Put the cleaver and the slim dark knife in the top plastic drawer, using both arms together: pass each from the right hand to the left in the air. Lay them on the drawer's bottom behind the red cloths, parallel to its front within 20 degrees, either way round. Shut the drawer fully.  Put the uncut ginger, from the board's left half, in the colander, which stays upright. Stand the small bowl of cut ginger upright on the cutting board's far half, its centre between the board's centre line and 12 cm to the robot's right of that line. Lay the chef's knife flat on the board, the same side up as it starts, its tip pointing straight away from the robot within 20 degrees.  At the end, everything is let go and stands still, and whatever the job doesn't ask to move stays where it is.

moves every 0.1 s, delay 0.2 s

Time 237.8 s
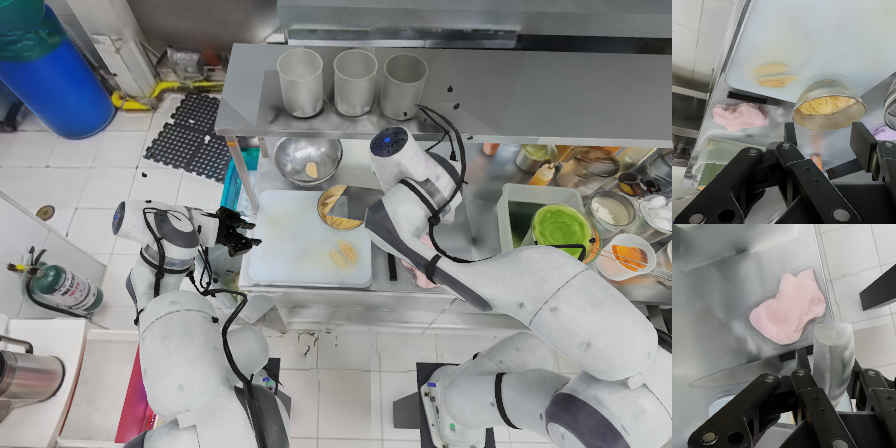C562 R555712362535594506479514403029e599637260 L458732365562574525463500593047e464647244

R417515529505475498490 L587469516516516494500
R423513530507476497490 L581469517515515494500
R440509528506481497490 L564473517512512495500
R452505525505485497490 L550477516510509495500
R469501521502490497490 L532483516507506495500
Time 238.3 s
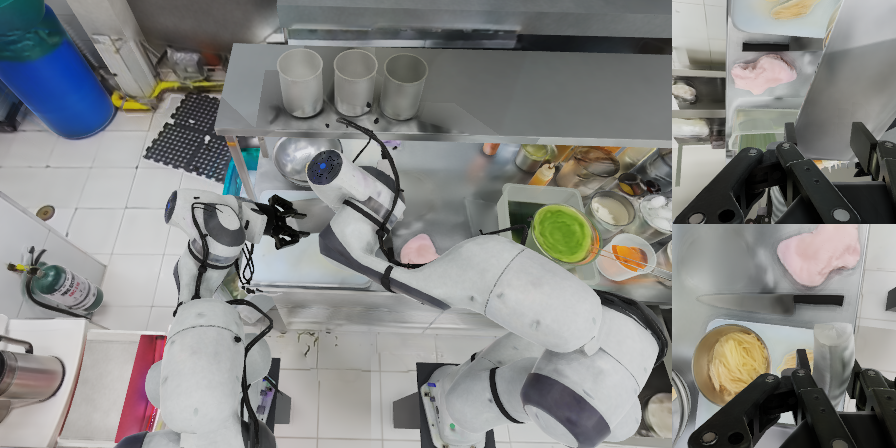C562 R526718367531593522511520403029e590636270 L490724367571567521481489598047e460649239

R481497518501494498490 L521487515506504495500e492490515
R488496516500497498490 L515490514505503495500
R490495515 L513490512504502495500
R491496515 L513489511504502495500
R491496515 L512488511504502495500
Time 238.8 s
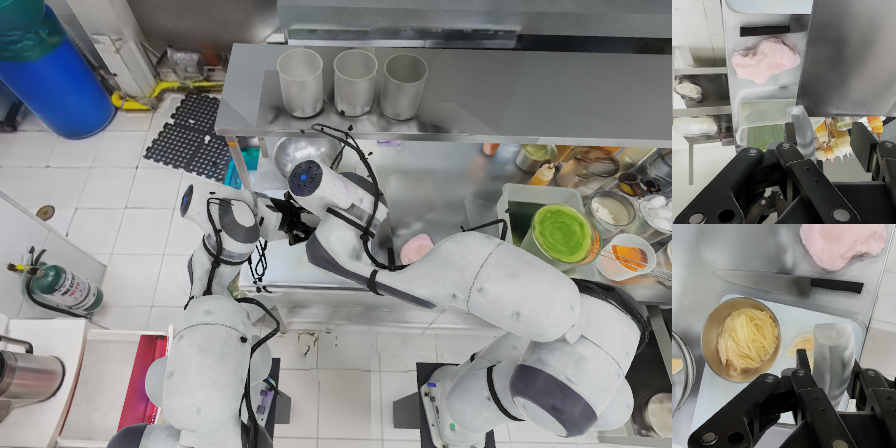C562 R519720369530592527519522404029e587636273 L497722368573566520486485598047e459648240

R492497513 L510490510503502497500
R494498510 L506494507502501498500
R497499506 L503497504
R500498502
R502498500
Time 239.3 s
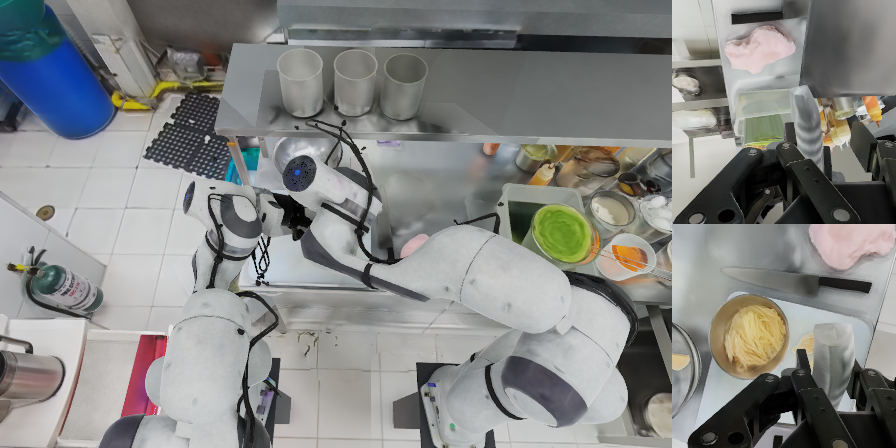C562 R516719372530591528521522405029e584636276 L500720371575563521488482598047e458646242

R503497498
R503498498 L499499498
R503499498 L499500498
R503499497 L499500498
R503499497 L499500498
R502499497 L499500498
R502499497 L499500498
R502499497 L499500498
R502499497 L502502499499496503500
R502500497 L504504500498492506500
R502500497 L511510501497492506500
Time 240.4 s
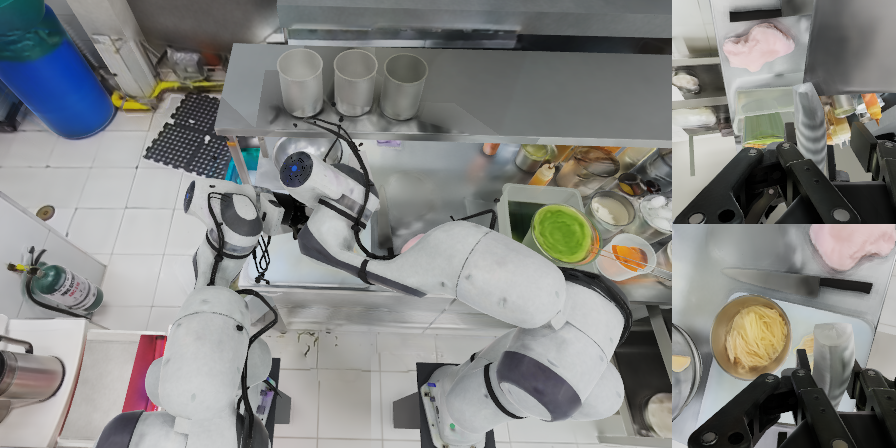C562 R516719373531591527521522405029e583636277 L500720372576562521487482598047e458646243

R502501498 L518516502497493505500
L517515501498496504500
L513515501498497502500
R497500501 L508512501498498501500
R496499501 L506510501498498501500
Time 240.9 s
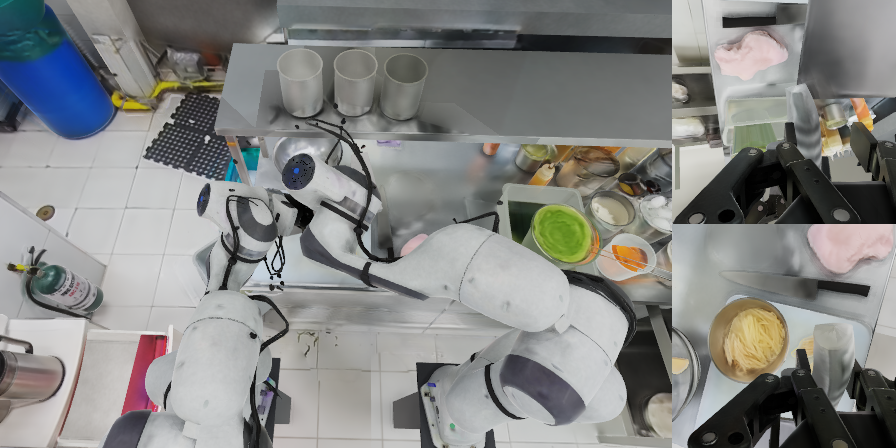C562 R517719372531591527521521405029e584636276 L504722373571566525483482597047e459647242

R496498501 L504509500
R496498501 L504508500
R496498501 L504507500
R496499501 L504507500
R497499501 L504507500497499500460
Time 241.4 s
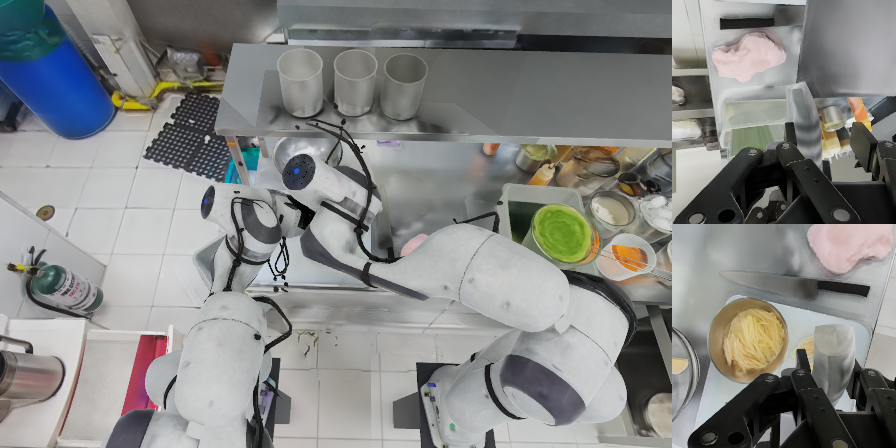C562 R517719372531591528521522405029e584636276 L505723373570566526482482597047e459647242

R497499501 L503506499497500500460
R497499501 L503505499498500500460
L501502501499500500469
L500500502499500500484
L499499503500500500493
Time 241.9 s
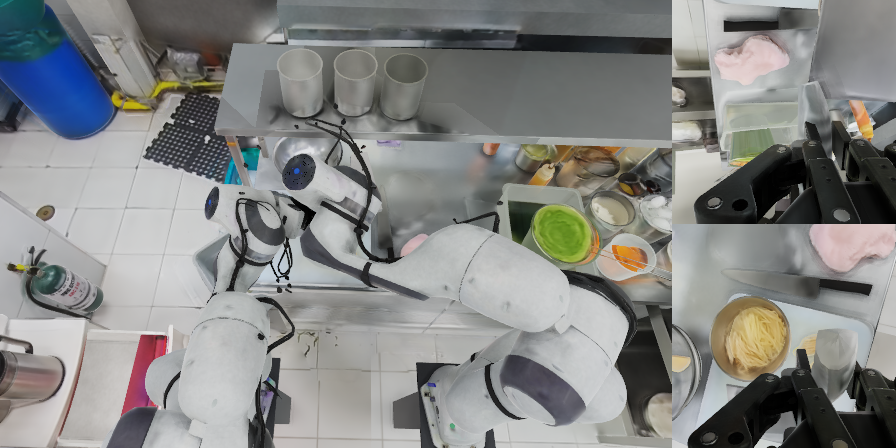C562 R517719372531591528522522405029e584636276 L506725372570567525481483597011e459647242

L499498502
L499498502
L499498502
L499498502
L499498502
L500498502
L500499501
R500502499
R500502499
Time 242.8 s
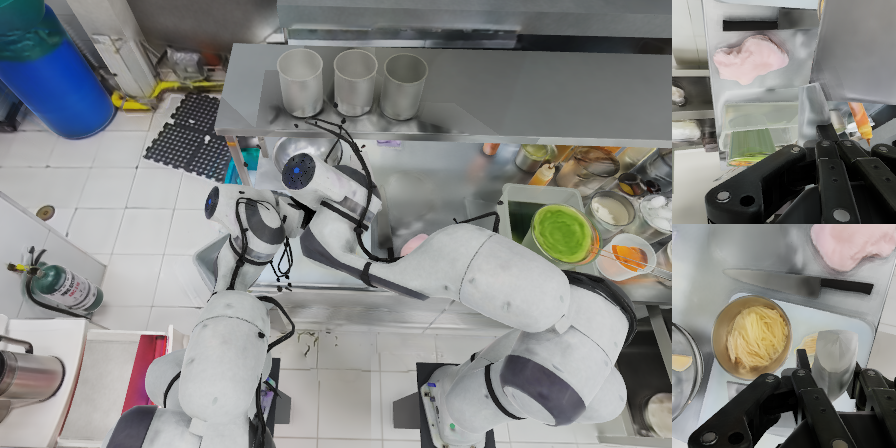C562 R516718373530591528521523405029e584636276 L506725373570567525480484597000e459647242

R500502499
R500502499
R500502499
R500502499
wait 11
L495496498500501498535
L490491496500502497535
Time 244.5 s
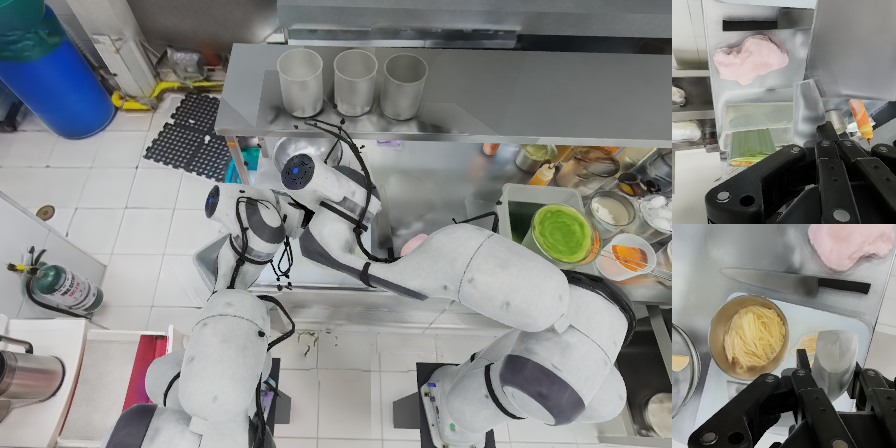C562 R516719372531591528521522405029e584636276 L506725373570567525481484597000e459646243

L489490495502504493540
L489490495503506490537
L491494495504507488537
L493497495503506488524
L496499498502504490512
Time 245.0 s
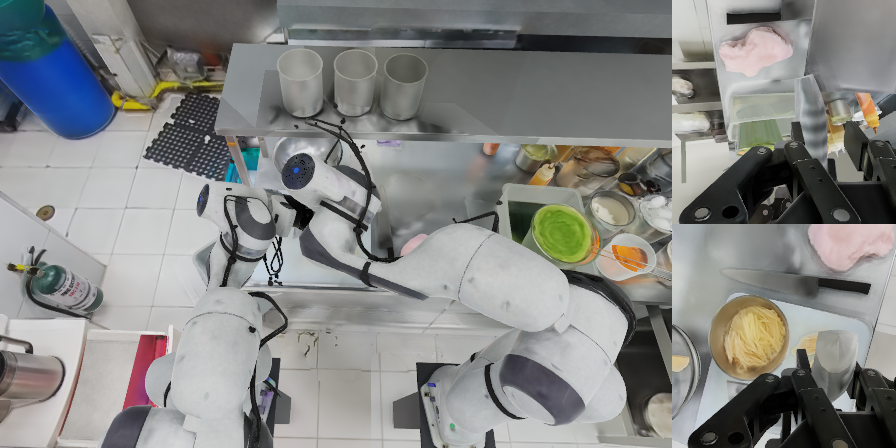C562 R516719372531591528521522405029e584636276 L504723372574563522486483597043e458646243

L499499500501501492500
L502498501501499494500
L503497501501499495500
L503496501501498496500
L503496501501498496500
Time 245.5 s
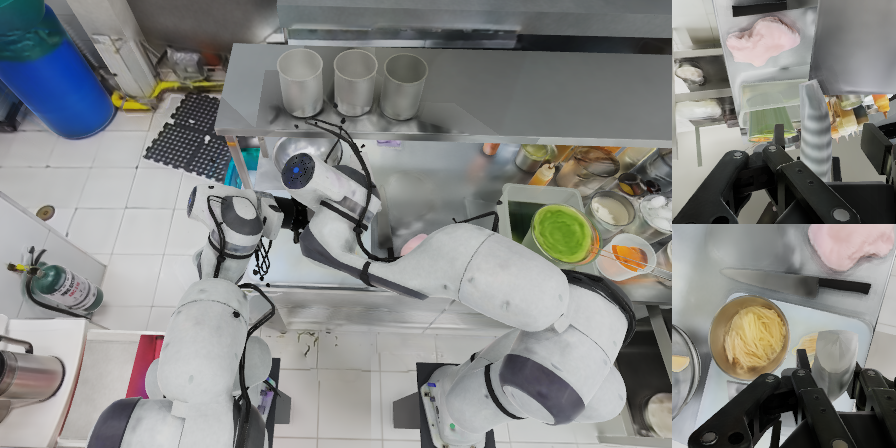C562 R516719372531591527521522405029e584636276 L502723371579558519490482598062e456644246

L502497500500499496500
hold
hold
hold
hold
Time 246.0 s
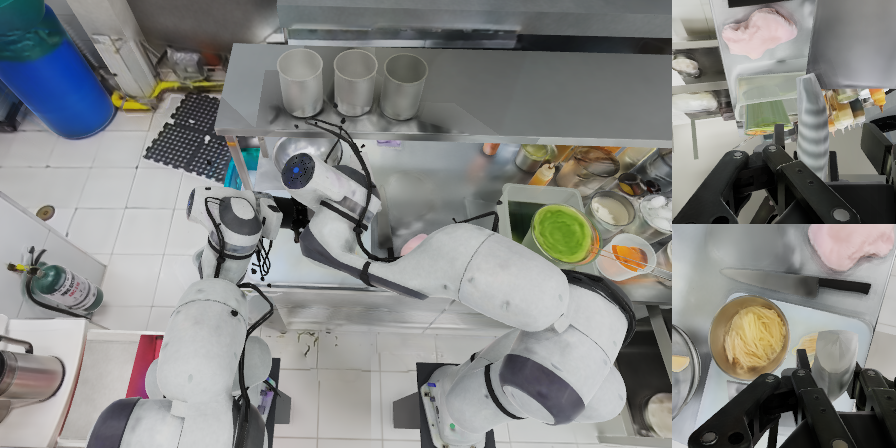C562 R516719372531591528521522405029e584636276 L503722371581555520488482598062e456644246

hold
hold
hold
hold
hold
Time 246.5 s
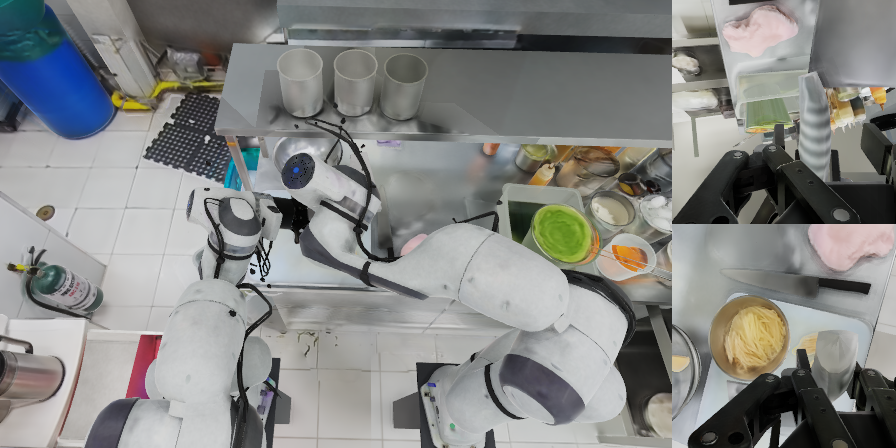C562 R516719372531591528521522405029e584636276 L503722371582554520488482598062e456644246

L506505502
L513510504500499501500
L519514506
L522519508499499503500
L519517508499500504500
L514513508500500503500
L510507509
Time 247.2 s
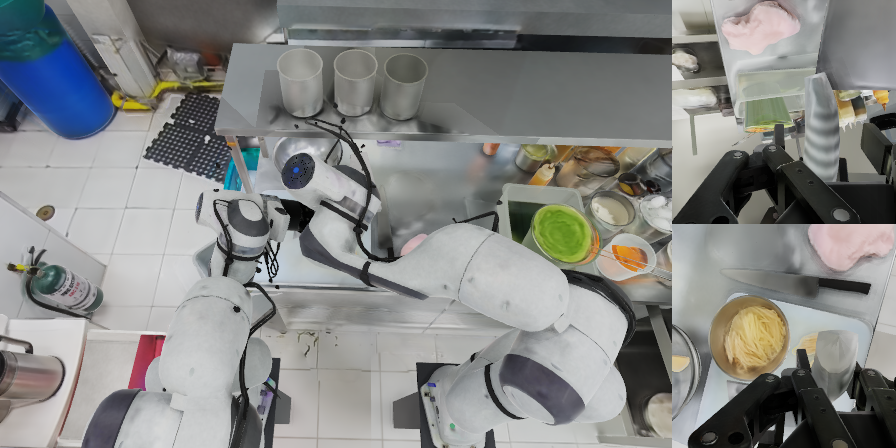C562 R516719372531591528521522405029e584636276 L508725371582554519488483598062e455643248

L507504509
L505502508
L504501508
L503501507
L503501507
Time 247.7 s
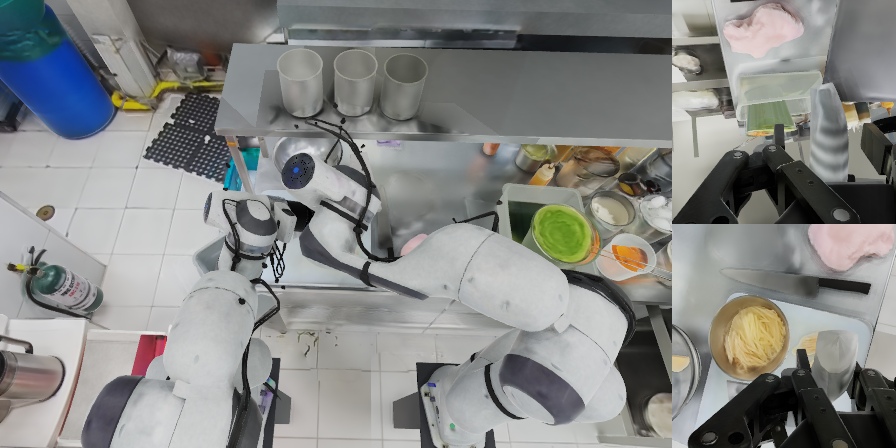C562 R516719372531591528521522405029e584636276 L510728371582555518489484598062e455642251

L503501506500499502460
L502500504500499502460
L500500503500499501460
L499500501499499500460
L498500501499499500469
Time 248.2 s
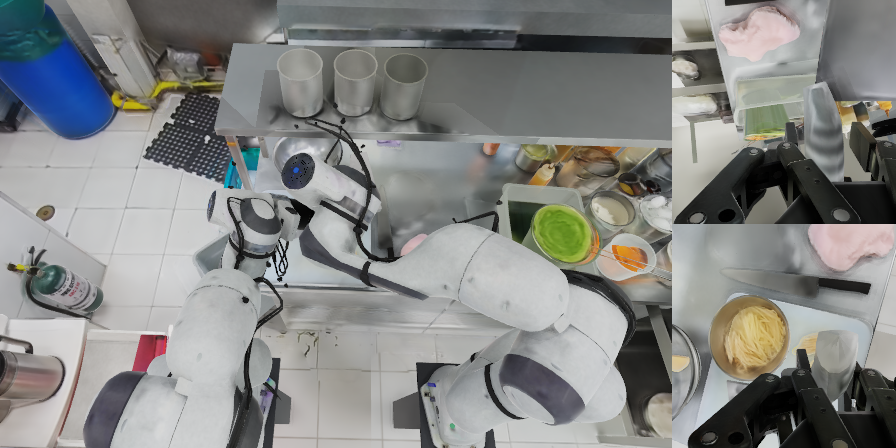C562 R516719372531591528521522405029e584636276 L511728373581556519489482598038e455642252

L498500500499499500469
L498500500499499500469
hold
hold
hold
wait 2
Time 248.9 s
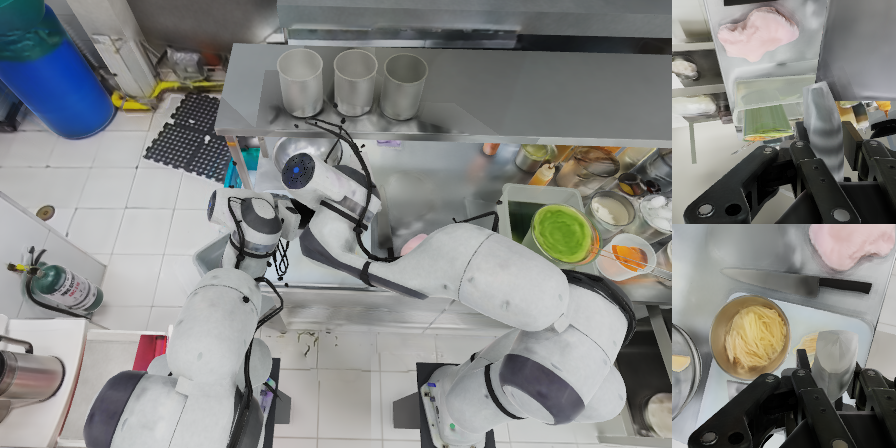C562 R516719373530591528521522405029e584636276 L511728373580556520488482598030e455641252

hold
hold
hold
R501500499500499500522
R501500499500499500522
R501500499500499500522
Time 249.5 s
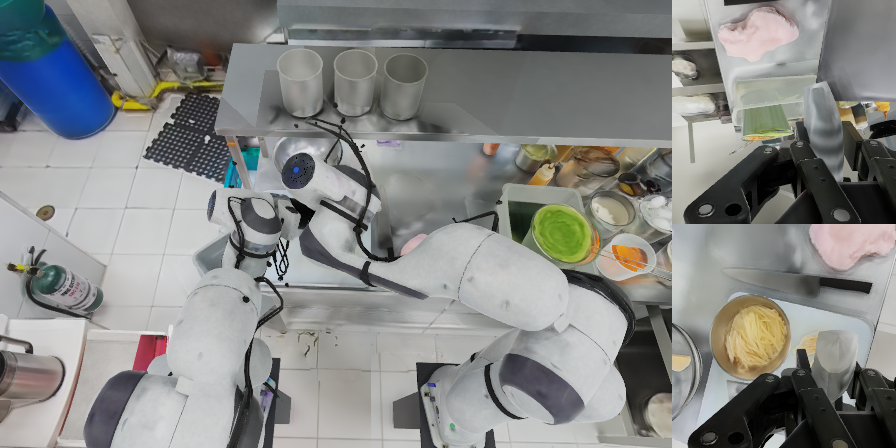C562 R516719373530591528521522405029e584636276 L511728373580556520488483598030e455641252

R501500499500500500513
R503502499 L502497499
R503502499 L502496499
R503502499 L502496499
R503502499 L502496499
R503502499 L502496499
R503502499 L502496499
R503502499 L502496499
R499491497 L502497499
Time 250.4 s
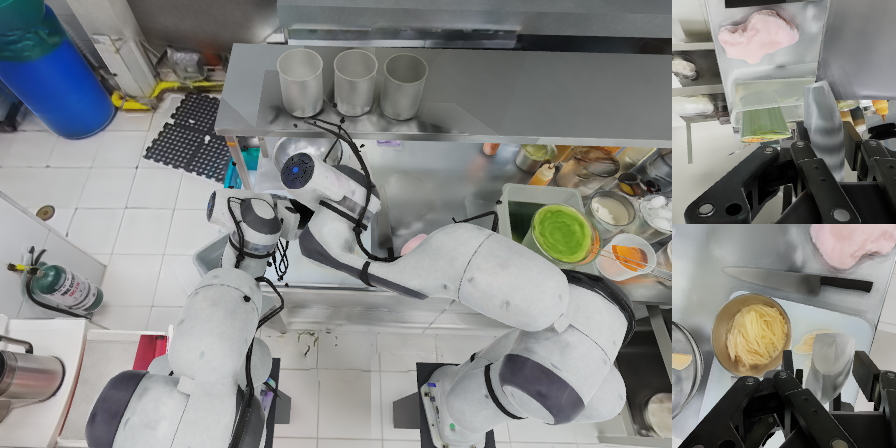C562 R516718373530591528521522405050e584636276 L511729373580557520487484598030e456642252

R496481494 L501498499
R504467489500506501500
R513456485500512503500
R538466485500524506500 L488501500
R561481487499534510500 L477503501500498501490
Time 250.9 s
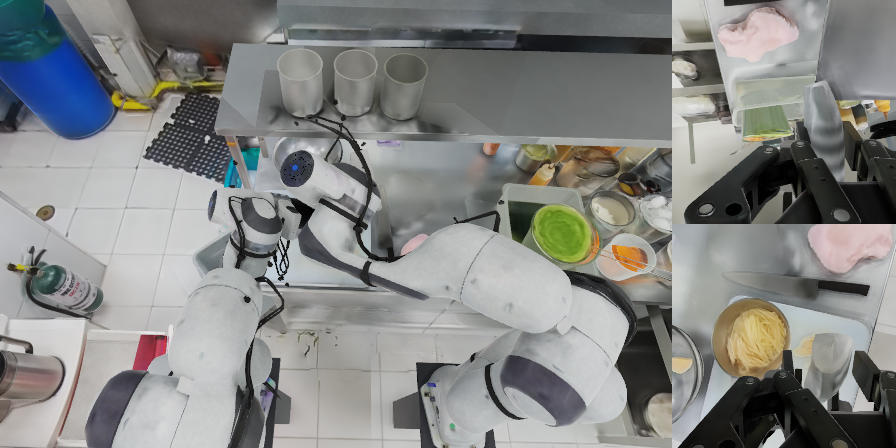C562 R517715372532591527519522404050e585636275 L512728373580556520488483598030e456641252

R574502492498540512500 L453507503499496503490
R579517494498542513500 L433512504498493504490
R564539493498543513500 L413515504498491505490
R546554492499543514500 L404517504498490505490
R523573494500543514500 L400518503498490505490
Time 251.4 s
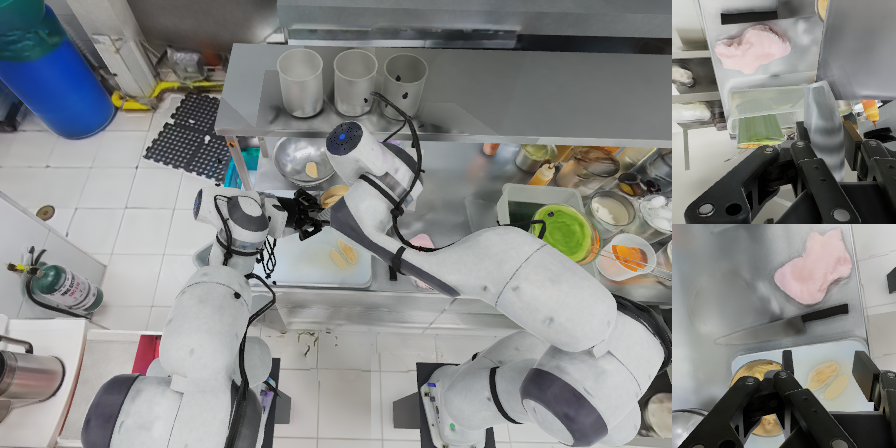C562 R541710371533593514475523406050e592636269 L499729376578559522485483597030e455641253

R510586495500544513500 L401518503498490505490
R502593497500544513500 L403518503498490505490
R499597501499544512500 L405519505498491505490e486490530
R498598505498544512495 L405522505497491505490e478487537
R499598507498545512495 L404523508496491504490
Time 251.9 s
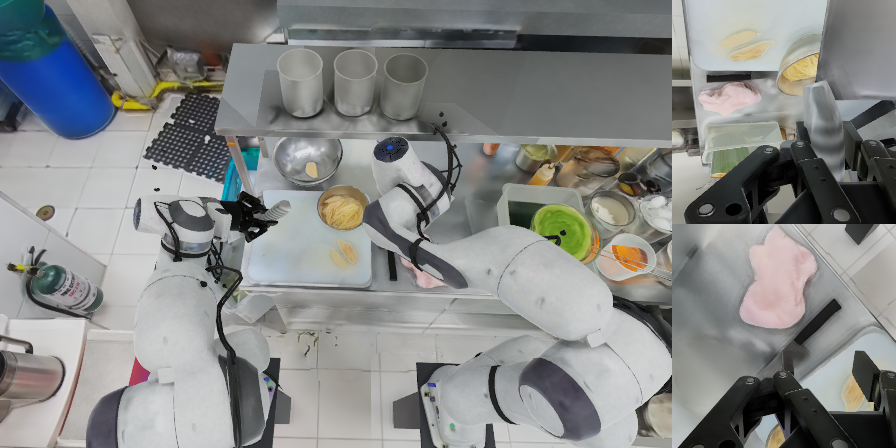C562 R552737369522597500426517434050e592636269 L461734378569565533472482594030e456640256

R499591508498542512495 L402526507495489504490
R499583508498539511500 L400529505495487504490
R499564508498530508500 L400533497494485504490
R498547507498523506500 L401535490494483504490
R496527507499515504500 L405537479493481503490
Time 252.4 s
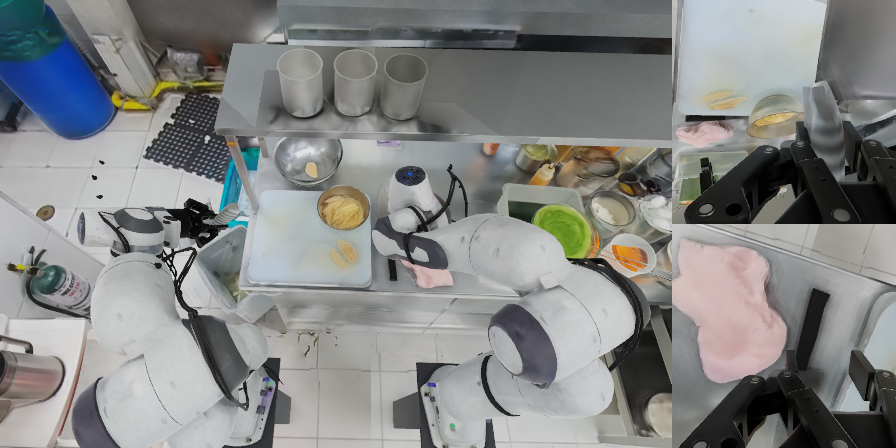C562 R554771369506599491402504479045e586637285 L426740377559570541459482589030e450637265

R495512506500509503500 L408538471492479503490
R495504506500506503500 L414540461491477502490
R495500505500504503500 L418542454491476501490
R495500505500504502500 L425543446490474500490
R495500505500503502500 L430545439490472499490
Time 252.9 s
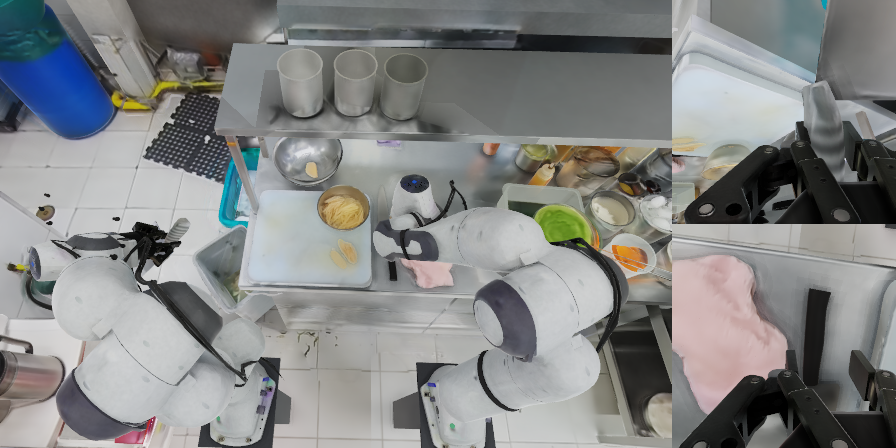C562 R554781370503599489400502492045e583638293 L391751367544574550436486576030e442636273

R496500505500503502500 L436547433489471498490
R497500504 L442548428489470497490
R498501503 L446548425488469496490
R499502502 L448548425488468496490
R499502501 L448548425489468496490
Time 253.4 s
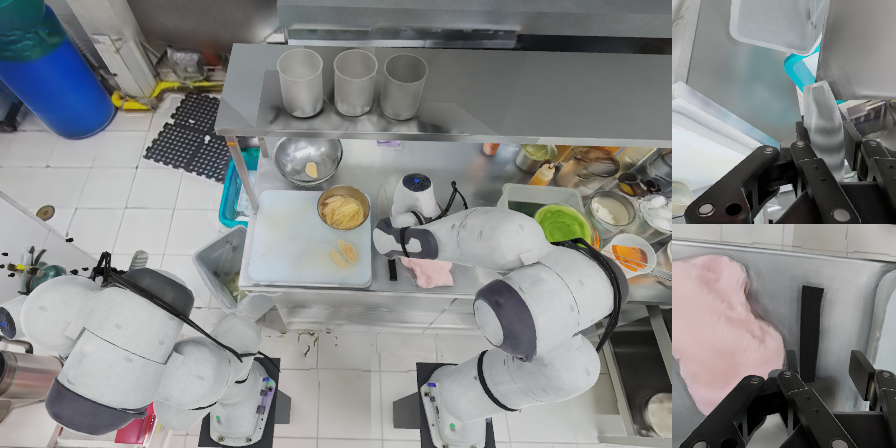C562 R553780371500599490400500496045e583638293 L364764344524579556413492549030e434636277

R499503501 L448548426490467495490
R499502500 L445549428490467495490
L442551429490467496490
L442554439491472497490
L444557449491476497490
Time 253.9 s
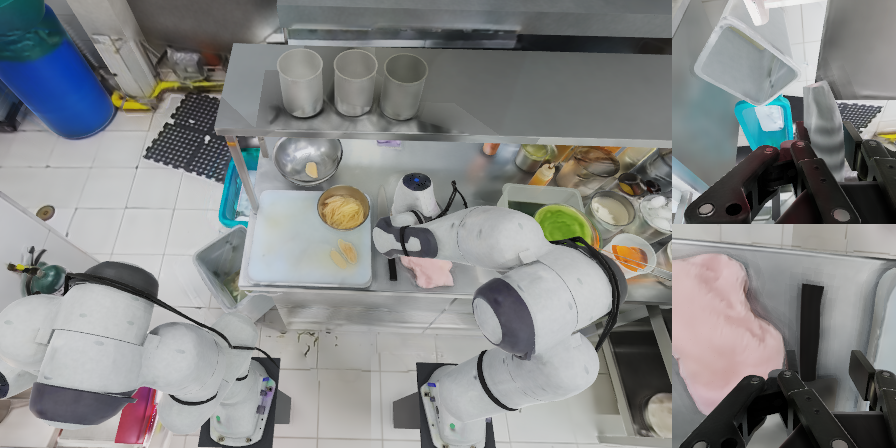C562 R553781371500599489400500496045e583638293 L345778315504585553401498511030e423638280

L455552463492483498490
L465546473493489499490e448527530
L479533483495494499490e465520523
L490522490496497500490
L497513495
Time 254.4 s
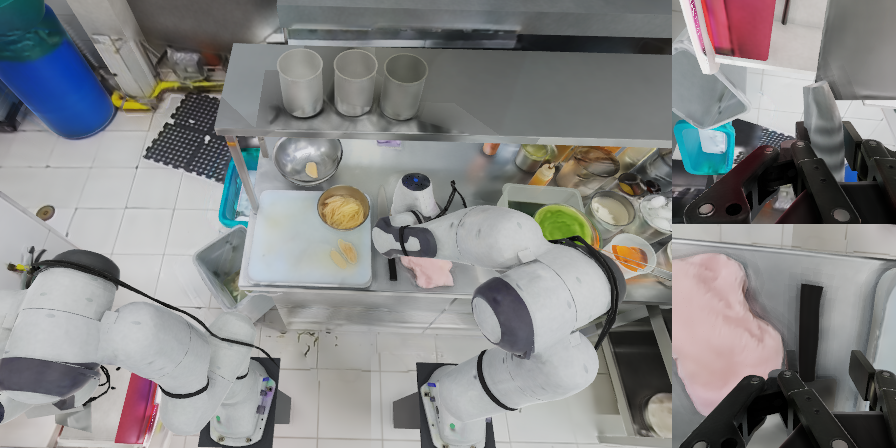C562 R553781371500599489400500496045e583639294 L328792300493588547401500485030e406644287

L500509498
L502508497
L502508496
L503508496
L503508497
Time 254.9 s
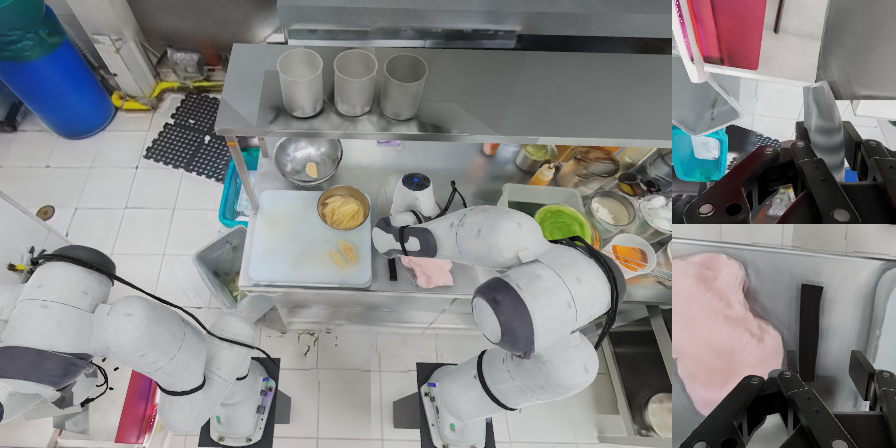C562 R553781371500599489400500496045e583639294 L325794299492589545401499484030e402646290

L503506498
L502503499
hold
hold
hold
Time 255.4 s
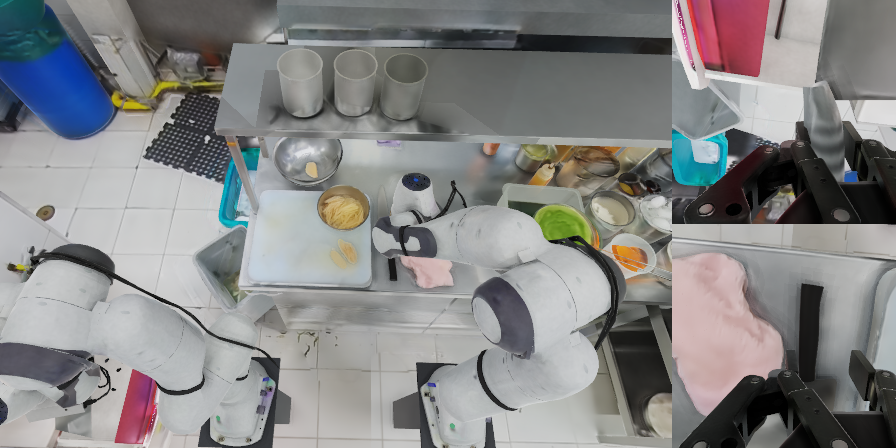C562 R553781371500599489400500496045e583639294 L326797298492590544401500484030e400647291

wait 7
R499509500 L501509501
R498518499 L501520501501500499490
R497531498 L501539502
R496542496 L502556502500503497490
R497547495 L501568503500504496490
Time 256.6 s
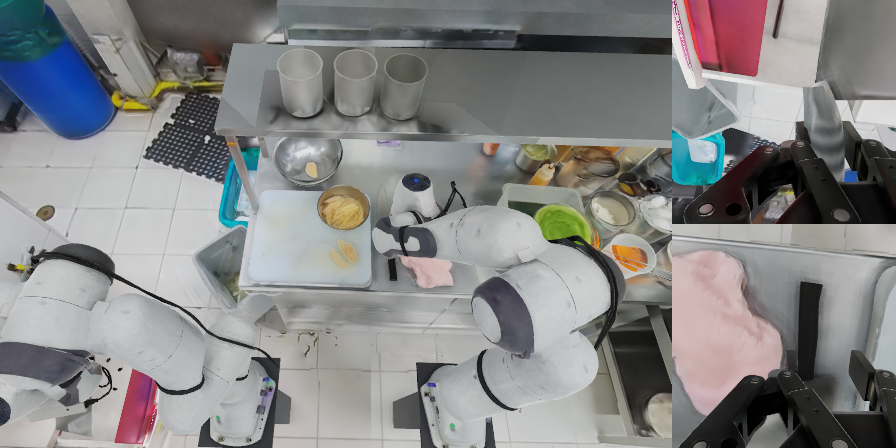C562 R552782371500600490400499496045e583639295 L326798298491589544402499482030e399648292

R498548496 L497574502500504496490
R499542496 L494575503500504496490
R499537497 L493575504501504496490
R499527498 L491573505500503496490
R499520499 L489572506499503496490
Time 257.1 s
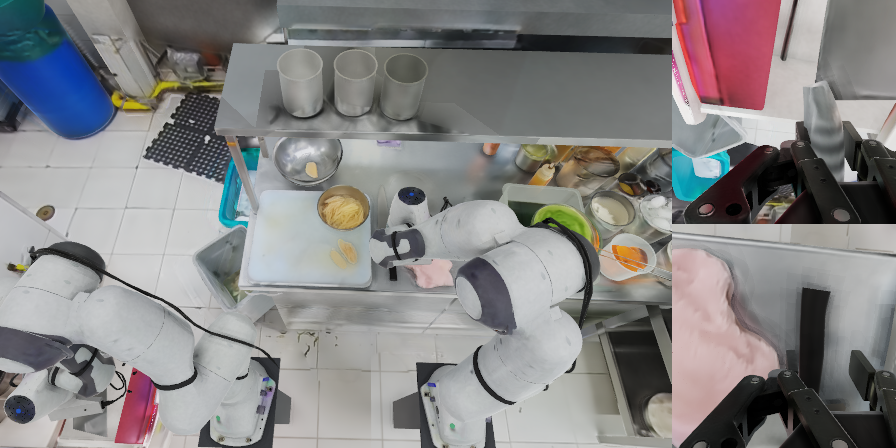C562 R552795370500600490400499496045e579642304 L328817298494590543401501485030e386660298

R498514500 L487572506498503496490
R498510500 L486572506496503496490
R498508501 L486572504494503496490
R498507501 L487571503492502496490
R499507501 L490567503489500495490
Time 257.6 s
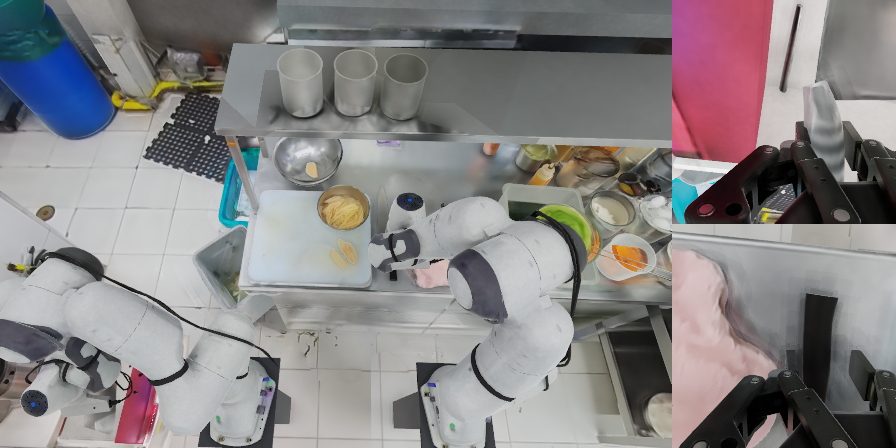C562 R552800369500599490400500496045e577644308 L325839299499592539401504489030e374678304

R499507501 L494564504487499495490
R499507501500500500460 L497561504484499495490
R499507501500500500460 L500559504483500494490
R499506501499500499460 L501559503482501494490
R499504501499500499474 L501558501482501494490
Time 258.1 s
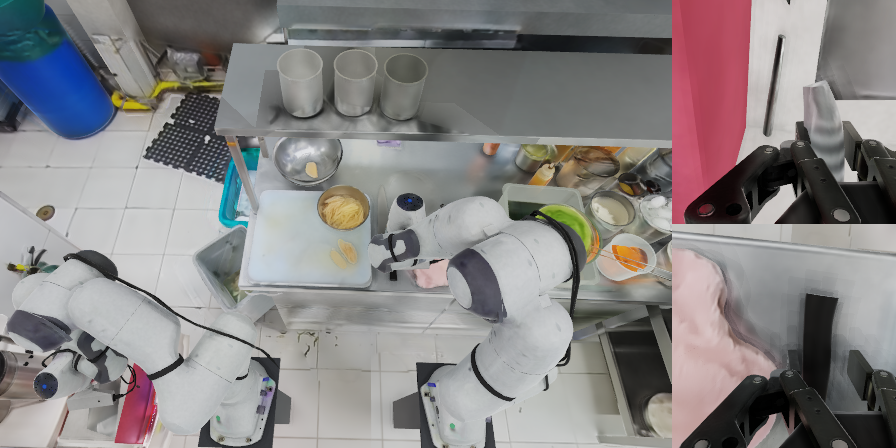C562 R552801369500599490400500496034e577645308 L320858300502597526401505488030e369696311

R499494500499500499478 L501553496484501495490
R500485499499500499478 L501548493485501496490
R501471498499500499478 L503540492488501496490
R502458498 L504533492491500496490e504535508
R504452497 L505526492493500497490e502527504
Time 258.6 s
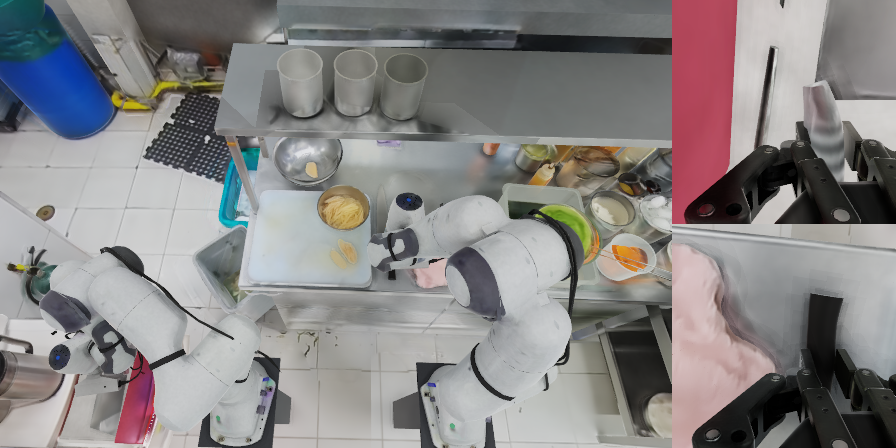C562 R551801370500599490400500496023e577645309 L318872303505600508401506488030e372712322

R505449496 L506522492494500497490
R507458495 L507518492495500497490
R508468494 L509517492495500496490
R509478493 L510516492496500496514
R510484492 L511515492496500496514
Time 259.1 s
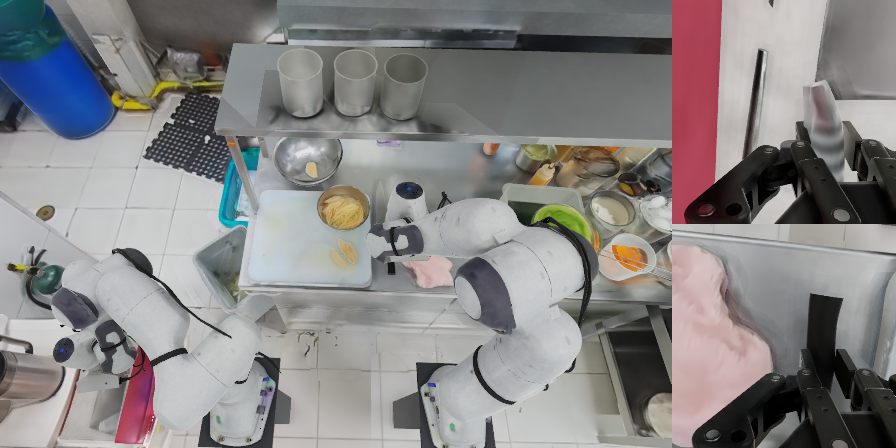C562 R550792371499599488400499496023e579642303 L317877303505600503401506487029e373718324

R510486492 L512515492497501496514
R509485494 L512515492497501496510
R506484498 L512515493498500497500
R502486501 L510513495498500497500
R500489502 L506509498
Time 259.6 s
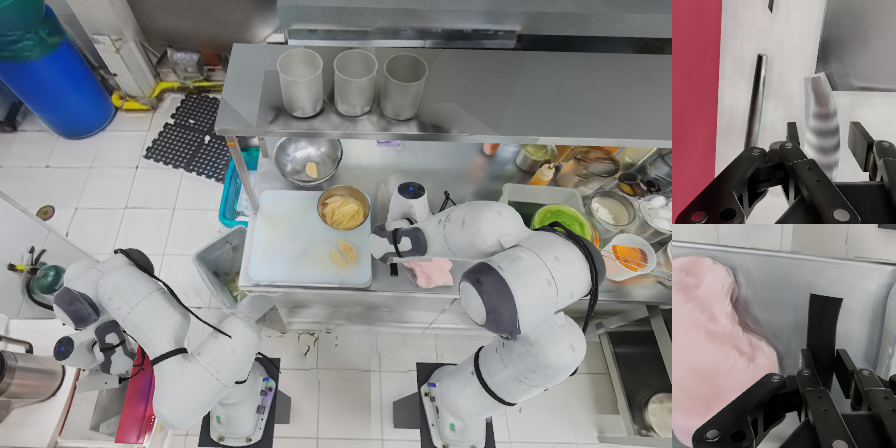C562 R552790369501599487400500496023e580641301 L317878302506600500401506488043e373719325

R499495502 L502504501
R499500502 L501500502
R498504502 L500498502
R498505502 L500497501
R498504502 L502488503503498503500
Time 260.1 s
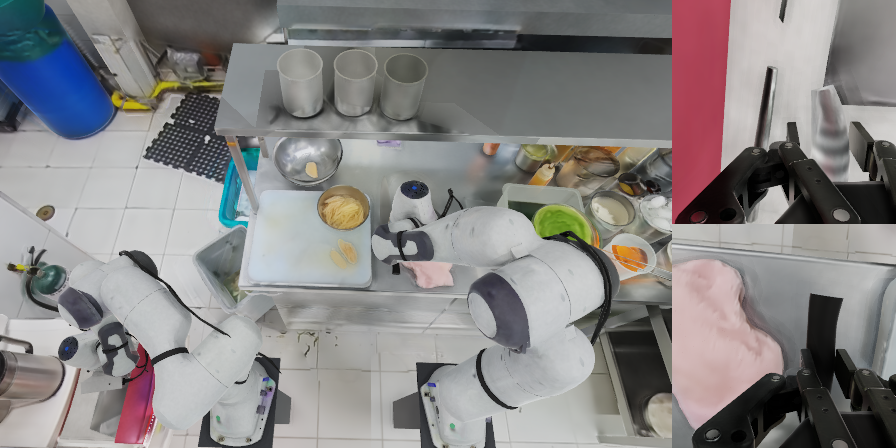C562 R553786369501599490400500496023e582639296 L319881301508600498401508488043e373722325

R498504502 L505479504505496506500
R498504502 L507466507506493508500
R498504502 L512455509507492509500
R498504502 L515443511504488506500
R499504502 L516435512501485504500
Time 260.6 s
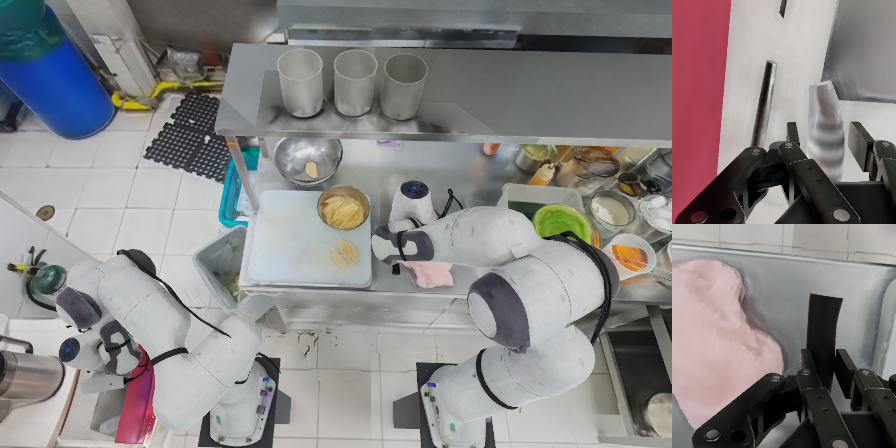C562 R553786369501599490400500496023e582639296 L319879302504600501401504484043e374719325

R499503503 L516430512499483502500
R499502504 L518429511497483501500
R499500505 L520422507496483500500
R499500504 L521415503496482499500
R499500502 L521412501498482499500e540420499
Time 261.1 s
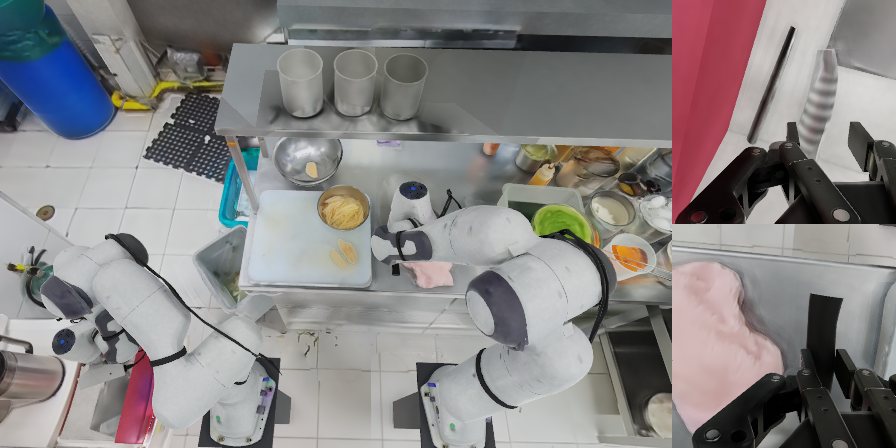C562 R553787369501599489400501496023e581640297 L320860306499600502406500466043e377701327

L522411501501483498500e541419491
L522426500502487498500
L521441499503490498500
L519463499502494499500
L516480499502497499500
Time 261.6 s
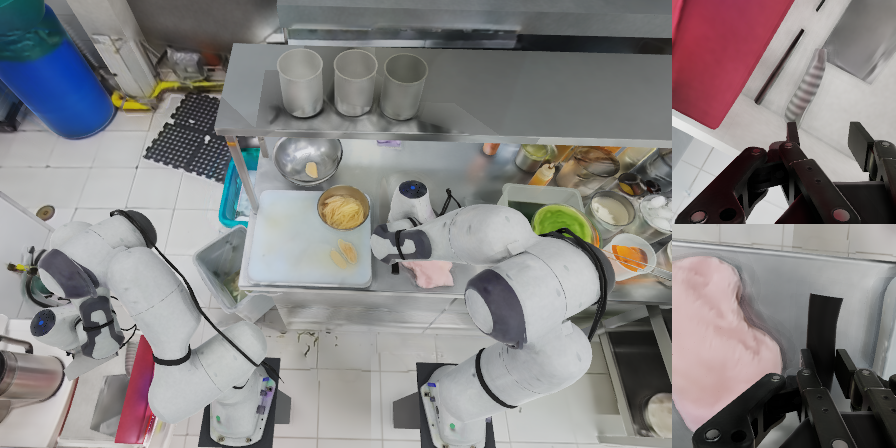C562 R552787369501599489400500496023e581640298 L321833308499600498415498447043e389680330

L513491499
L509495499
L507495500
L506494501
L505494501
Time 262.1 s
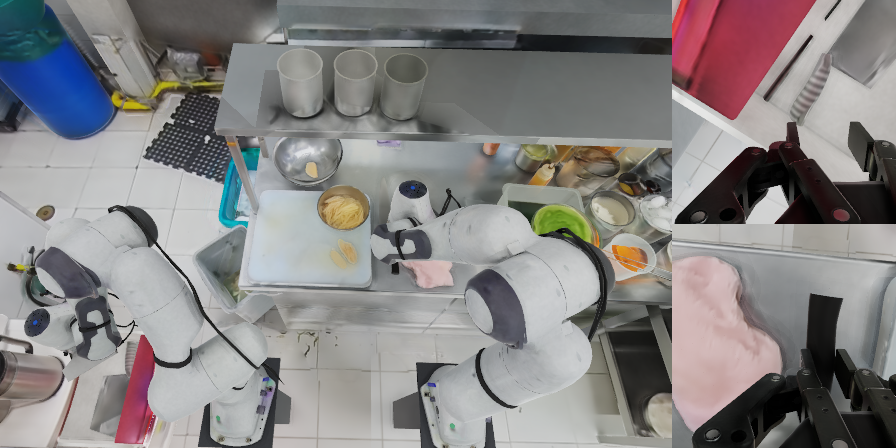C562 R552787369501599489400500496023e581640298 L324827307500600499417499444043e393673328

L504494502
L502495502
L501496502
hold
hold
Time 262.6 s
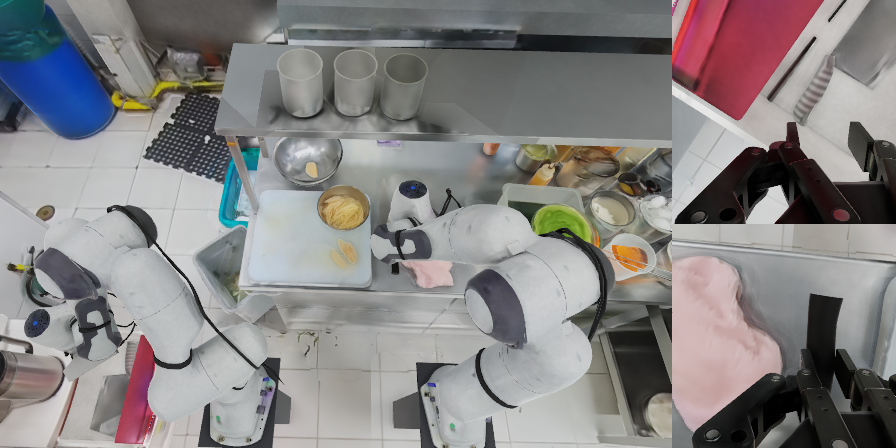C562 R552787369501599489400500496023e581640298 L326826307501600500417500443043e394672327

L499502499
L499502499
L498502498
L498502498
L498502498
L498502498
L499502498
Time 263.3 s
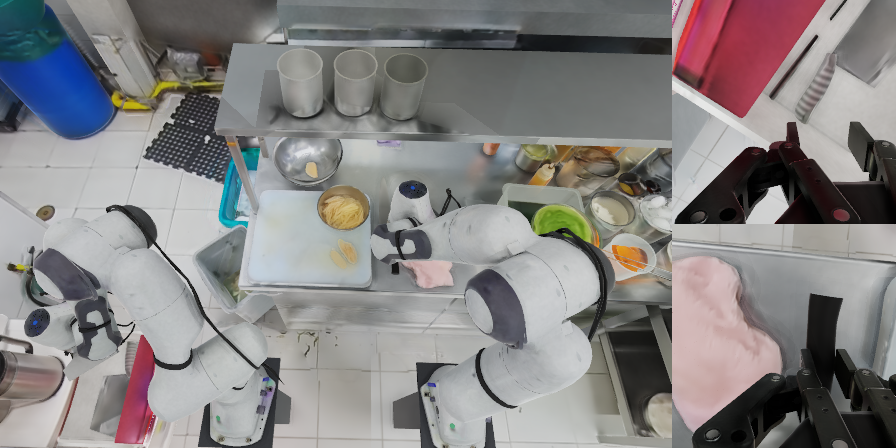C562 R552787369501599489400500496023e581640298 L326825308500600500417500444043e394671327

L499502498
R498489498 L510503499499495500495
R496478495 L521505501499491499495
R492454490 L544507504498480498483
R489432485 L563507508498471498488
R474415481 L582506512498463498474
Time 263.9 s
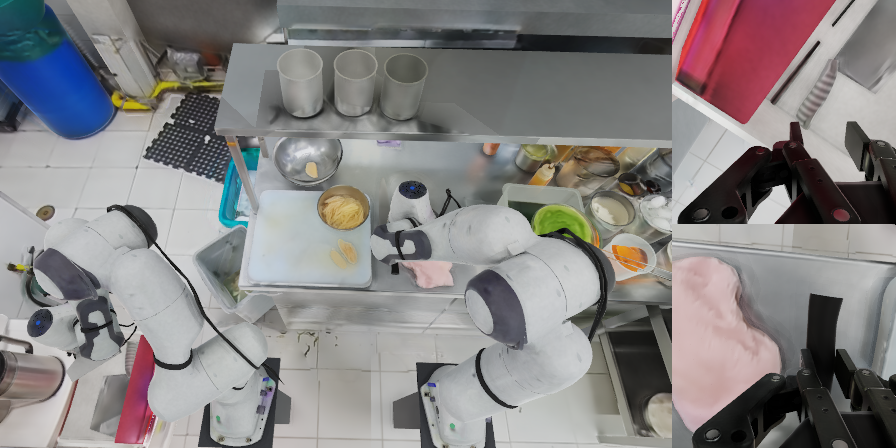C562 R552786369501599489400500496023e582639296 L329826307501600499419500441038e395671327

R460408479 L595504514498458498485
R437430481 L595506511498457499475
R420455483501502500490 L589508507499458499488e520490504
R408480487 L570519499500461499488e504506507
R402496491497503501490 L553530493500464500500
